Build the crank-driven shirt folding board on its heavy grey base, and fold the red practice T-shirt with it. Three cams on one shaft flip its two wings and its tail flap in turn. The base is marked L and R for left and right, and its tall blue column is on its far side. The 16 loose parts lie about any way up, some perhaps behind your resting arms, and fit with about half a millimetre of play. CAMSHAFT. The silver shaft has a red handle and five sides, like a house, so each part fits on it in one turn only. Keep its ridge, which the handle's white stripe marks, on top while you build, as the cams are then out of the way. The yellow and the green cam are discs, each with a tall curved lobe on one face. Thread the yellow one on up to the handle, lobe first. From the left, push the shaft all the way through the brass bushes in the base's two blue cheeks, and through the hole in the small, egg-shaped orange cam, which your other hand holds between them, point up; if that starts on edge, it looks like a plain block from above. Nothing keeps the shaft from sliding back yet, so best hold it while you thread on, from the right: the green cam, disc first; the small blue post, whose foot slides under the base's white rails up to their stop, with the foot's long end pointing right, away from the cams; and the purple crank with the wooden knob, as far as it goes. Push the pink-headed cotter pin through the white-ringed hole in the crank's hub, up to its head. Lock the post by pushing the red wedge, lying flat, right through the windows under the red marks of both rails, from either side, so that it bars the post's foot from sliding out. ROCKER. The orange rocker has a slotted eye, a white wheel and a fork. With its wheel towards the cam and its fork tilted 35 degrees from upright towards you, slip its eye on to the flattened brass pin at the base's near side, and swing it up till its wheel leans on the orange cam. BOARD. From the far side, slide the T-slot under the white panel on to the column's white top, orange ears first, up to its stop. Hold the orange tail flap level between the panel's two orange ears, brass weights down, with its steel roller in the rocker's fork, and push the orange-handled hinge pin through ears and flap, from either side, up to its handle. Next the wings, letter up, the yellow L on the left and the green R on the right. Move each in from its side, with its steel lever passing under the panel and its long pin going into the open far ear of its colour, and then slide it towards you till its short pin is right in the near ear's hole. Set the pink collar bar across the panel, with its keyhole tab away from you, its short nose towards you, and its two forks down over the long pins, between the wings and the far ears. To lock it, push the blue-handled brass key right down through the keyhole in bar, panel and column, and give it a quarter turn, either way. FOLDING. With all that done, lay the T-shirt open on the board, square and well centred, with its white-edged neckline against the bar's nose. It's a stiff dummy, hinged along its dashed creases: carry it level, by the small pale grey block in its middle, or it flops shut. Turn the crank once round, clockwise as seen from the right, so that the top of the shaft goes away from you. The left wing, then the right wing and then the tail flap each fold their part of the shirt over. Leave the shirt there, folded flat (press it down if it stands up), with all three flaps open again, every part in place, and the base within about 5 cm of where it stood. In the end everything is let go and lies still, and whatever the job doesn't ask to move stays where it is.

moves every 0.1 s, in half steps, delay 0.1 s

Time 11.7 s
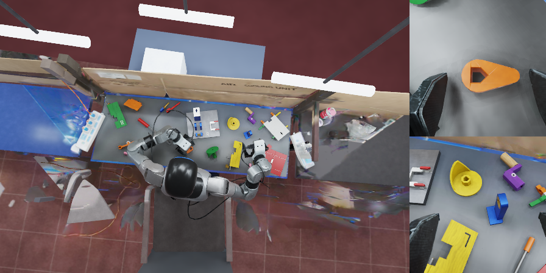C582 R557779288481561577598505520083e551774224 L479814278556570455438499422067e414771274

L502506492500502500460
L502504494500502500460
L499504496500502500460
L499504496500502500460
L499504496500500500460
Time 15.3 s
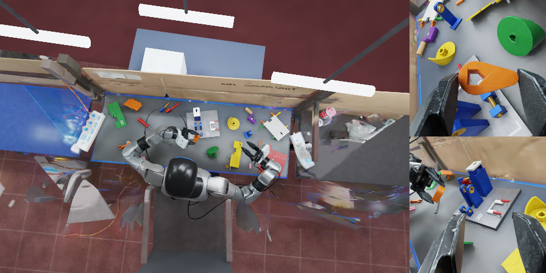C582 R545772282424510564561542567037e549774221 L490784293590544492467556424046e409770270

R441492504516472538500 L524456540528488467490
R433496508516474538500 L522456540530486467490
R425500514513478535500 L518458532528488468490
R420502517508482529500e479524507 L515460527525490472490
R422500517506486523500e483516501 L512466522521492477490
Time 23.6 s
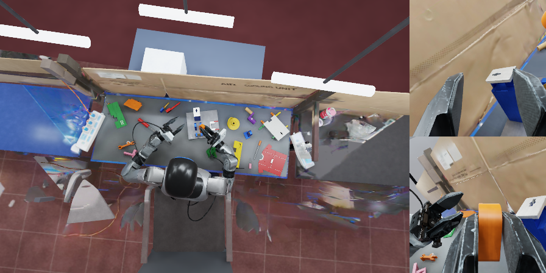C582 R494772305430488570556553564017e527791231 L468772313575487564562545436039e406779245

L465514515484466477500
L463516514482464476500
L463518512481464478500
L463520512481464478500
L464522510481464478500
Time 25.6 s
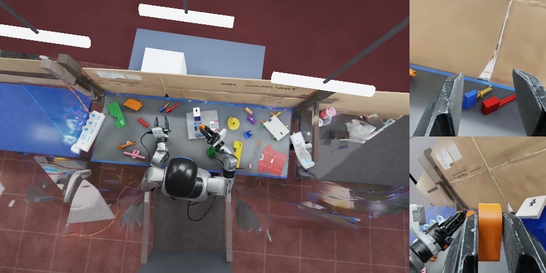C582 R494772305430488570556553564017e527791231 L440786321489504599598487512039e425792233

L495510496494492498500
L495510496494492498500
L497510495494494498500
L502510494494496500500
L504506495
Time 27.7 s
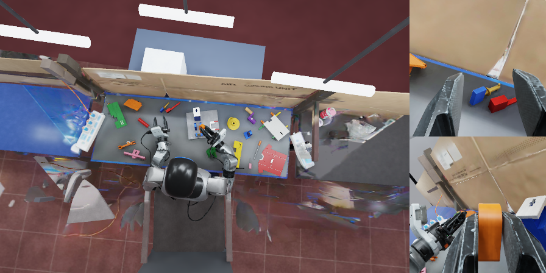C582 R495772305430488570556553564017e527791231 L438788321482507598597485518039e427793234

L506502495
hold
hold
hold
L484512499495486496500
L467524499488472490500
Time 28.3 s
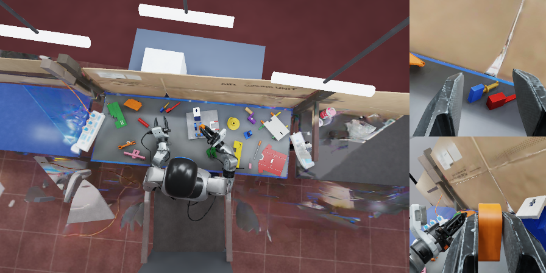C582 R495772305430488570556553564017e527791231 L438788320481509598597484520039e428794234

L457532498482464489500
L453536497478462490500
L453540497476462491500
L454542495475462493500
L453544491473462494500
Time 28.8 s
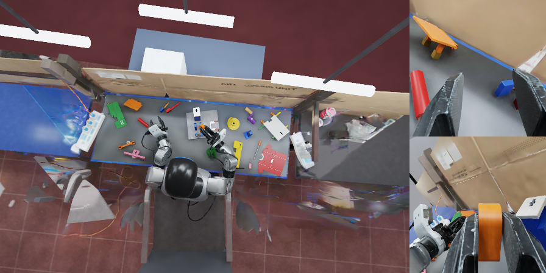C582 R495772305430488570556553564017e527791231 L428795319455524586585482549039e435796238

L453546489470462496500
L454548487470464497500
L453550484467466499500
L452552480465468498500
L454550478463470498500
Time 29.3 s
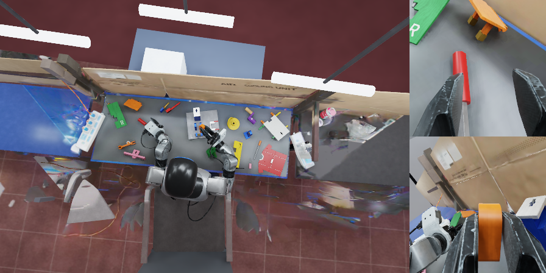C582 R495772305430488570556553564017e527791231 L417803316434541563567495574039e440797244

L471536485475482499500
L490520493486492498500
L502508501
L505504504
L507502506
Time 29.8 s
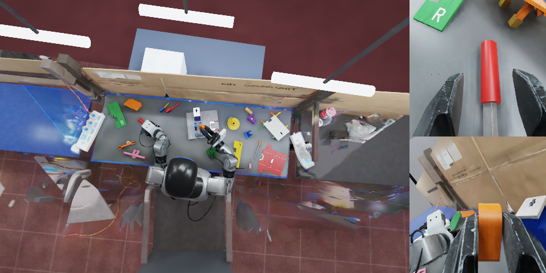C582 R495772305430488570556553564017e528791231 L413808313429547552560503580039e441797247

L507502506
R488508492503490490490 L507502506
R473514484506478479490 L507500506
R468520480506472471490 L507500504
R470524481506472471490 L507500504e512500501
R473528480504472470490 L507500506e512500501
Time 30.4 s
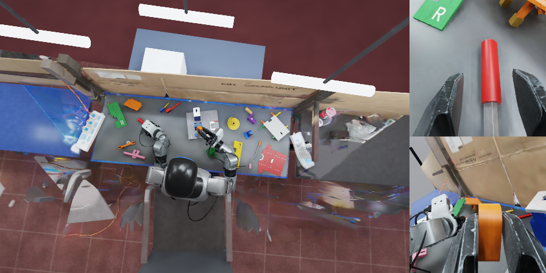C582 R490774301419497559553542574017e532790233 L413808313429548551560503580039e441797247

R473532478505470468490 L505498506
R473530478505470468490 L502494507
R473532478505472468490 L505496506
R471532477507472469490 L505496506
R473534478507472469490 L505496506
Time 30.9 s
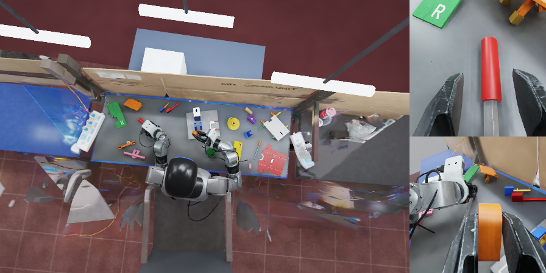C582 R483780296409515539542526587017e538786238 L413808313429548551560503580039e442797247

R473532478507472469490 L505498506
R473534478507474469490 L507498506
R473538478506474466490 L505498506
R475538478507472467490 L505498506
R475540478507472467490 L507498506
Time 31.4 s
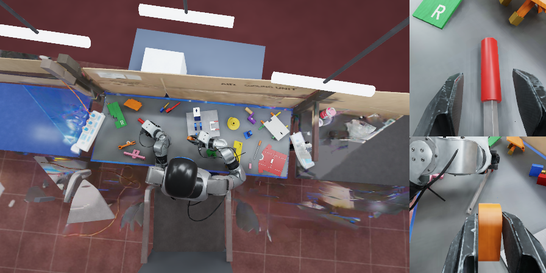C582 R476787290408534519525513596017e541783245 L413808313429548551560503580039e442797247

R477544479507474467490 L507498506
R480550482506474466490 L505498506
R482552482506474466490 L505498506
R483556487507474467490 L507498506
R483560487507476467490 L507498506
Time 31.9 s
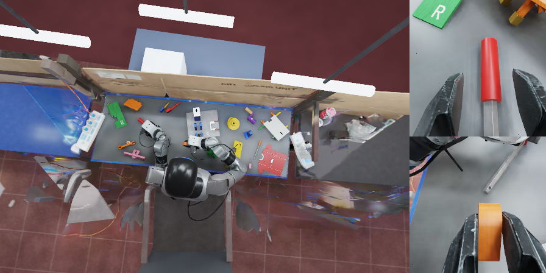C582 R470796284416554501504505600017e540779254 L413808313429548551560503580039e442797247

R484558489507476469490 L505498506
R488550492508480473490 L505498506
R492546498507484475490 L507498506
R497536503506492485490 L507498506
R501528511504498493490 L505498506
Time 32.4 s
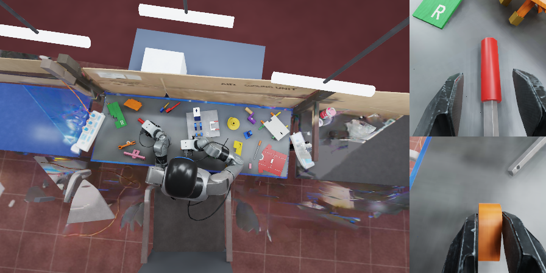C582 R467807280428569490488502599017e537778260 L413808313429548551560503580039e442797247

R502522513 L505498506
R502514515 L507498506
R502510515 L507498506
R502508515 L505498506
R502510513 L505498506
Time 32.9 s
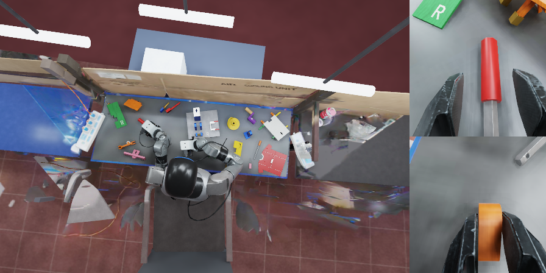C582 R467811280429570489487502599017e537778260 L413808313429548551560503580039e442797247

R502506513 L507498506
R502506513 L507498506
R501506513 L505498506
R500506515 L505498506
R502504515 L507498506
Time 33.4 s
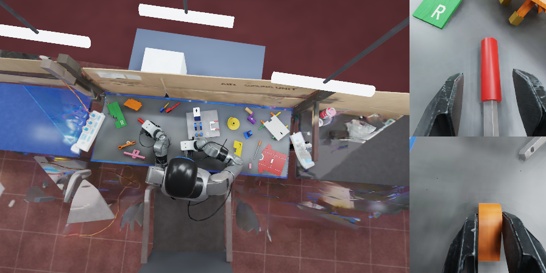C582 R467813280429569489487502599017e537779259 L413808313429548551560503580039e442797247

R502502513 L505498506
R504502514 L505498506
R504502514502506499490 L507498506
R504502514 L505498506
R504502514 L505498506
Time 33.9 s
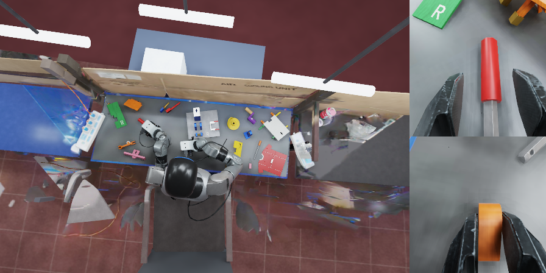C582 R467813280428569489486502599017e536779259 L413808313429548551560503580039e442797247

R505502512 L507498506
R505502512 L507498506
R505502512 L505498506
R505502512 L505498506
R505502512 L505498506
R507502512 L505498506
R507502512 L505498506
R505502512 L505498506
R505502512 L503498505
R505502512 L503500503
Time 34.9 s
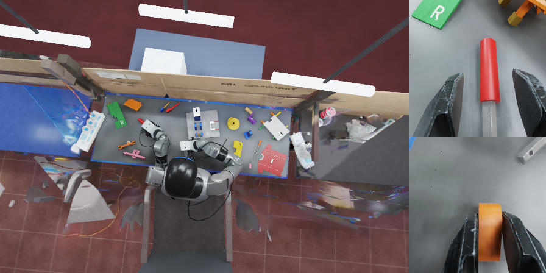C582 R467813280428569490487501599017e536779259 L413808314429548552560503580039e442797247

R505502512
R505502512
R505502510
R504502507
R503500505
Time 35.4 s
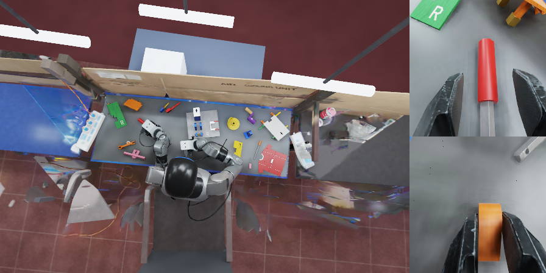C582 R467813281428569491488501599017e536779259 L414808314430548552561503579039e442797248

R503500503
R503502503
R503500503
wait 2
R502500501500500500517 L484510512
R500500500500500500517 L468520524502500501500
R498498499500500500513 L471516521
R506486500 L472516517
R516474501 L476512518
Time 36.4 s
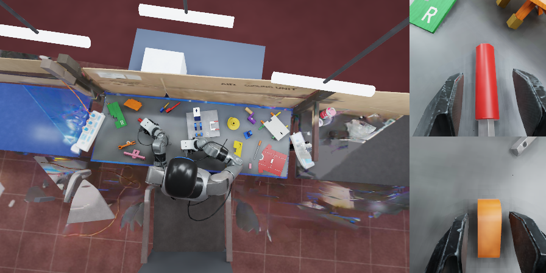C582 R468813282430571492490502600032e537779259 L410811317430548553562503579039e440797249

R511472499503496505500 L480510513
R507472496501496504500 L485506508
R507474496501496504500 L488502505
R509474496501496504500 L488500505
R504474499501496504500 L491500504
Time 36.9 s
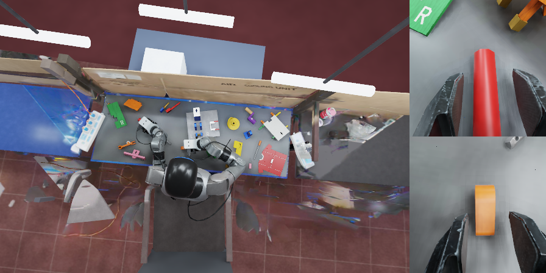C582 R473810282430571493491500600032e540777258 L408813319430548553561503579039e439797250

R502478499501496504500 L491498504
R502480499 L493498504
R502480499 L493498504
R501482498 L493498504
R497486497 L490498505
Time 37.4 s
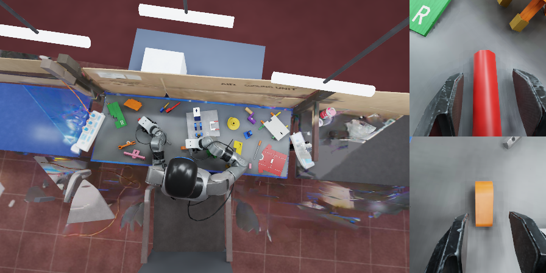C582 R474808283430571493491500600032e542776258 L407814320430548553561503579039e439797251

R495488496 L488498507
R495490496 L490498505502500501461
R494490498 L491496502502500501461
R494490498 L494496500502498501475
R494490498 L494496500502498501481
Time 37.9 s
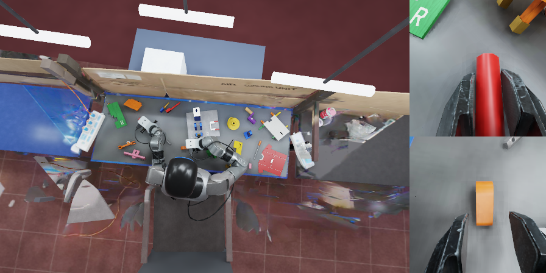C582 R475807282430571493490500600032e542776258 L406814321430548553562502579019e438796251

R494490498 L494496500502498501481
R494490498 L496496501502498501481
R494490498 L494496498
R496492499 L494496500
R496494499 L496496501
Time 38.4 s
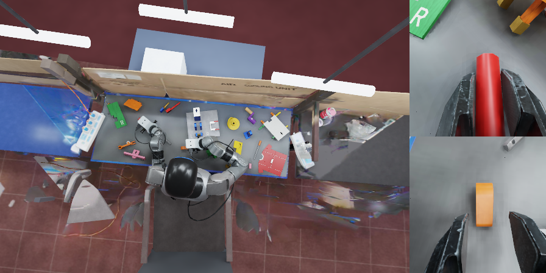C582 R474807282429570493490500599032e542776258 L406814321430548553562502579019e438796251

R496496499 L496496499
L496496499
L496496501
L496496501
L496496501
L496496501
L496496499
L496496501
L496496501
L498498499
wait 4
L500476500
L500456500
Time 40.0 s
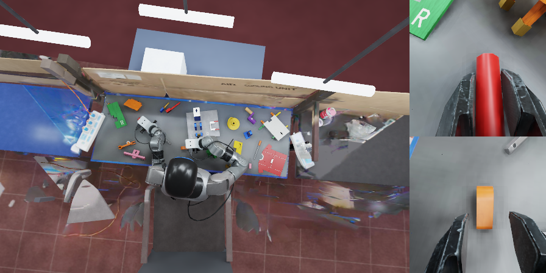C582 R474806282429570492489500599032e542775258 L406813320430547553561502579019e438796251

L500462500
L502482501
hold
hold
hold
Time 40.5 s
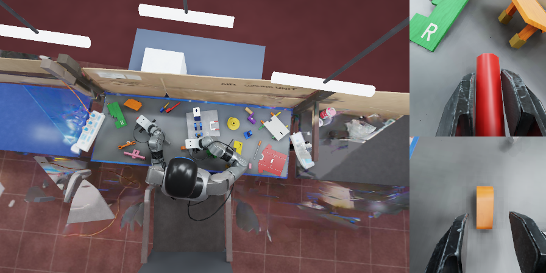C582 R474806282429570492489500599032e542775258 L405809320429547553561503579019e438796253

L503492505502502499490e497500503
L510474517512504501490e496498505
L520448533524508505490e493498509
L534420547539512509490e490496514
L551396554551518511490e487494515
L566378552561522511490e485492516
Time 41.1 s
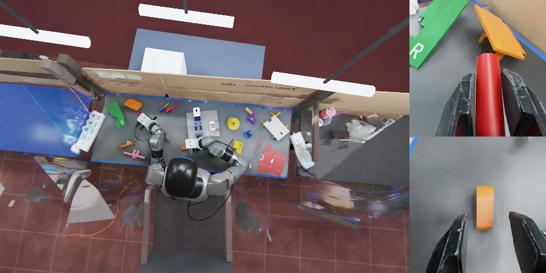C582 R474806282429570492489500599032e542775258 L410797328432533565566490574019e436795255

L581364544568526509490e484492520
L597358530572532504490e481490522
L609358513573536498490e481488522
L612366495572540496490e481488522
L611378476569542491490e482488520
